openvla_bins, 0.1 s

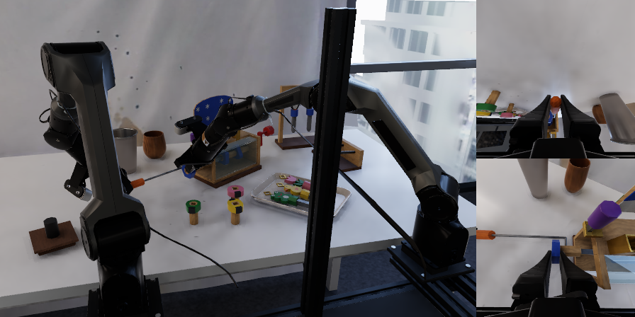R -126 22 1097, -45 51 73, 70 -31 65, 14. L -286 73 1011, 39 58 71, -71 -30 63, 18. Camera 528, 0 -92 -40

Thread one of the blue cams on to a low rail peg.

126 129 126 128 128 128 0 128 128 128 128 128 128 0
